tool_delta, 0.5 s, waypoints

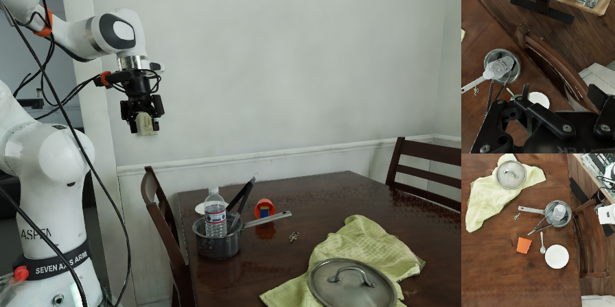R -266 107 850, 8 99 -7, -89 10 45, 89. Camera 478, -1 21 98, 100 5 0

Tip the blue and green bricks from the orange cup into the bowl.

R324375548511525484500
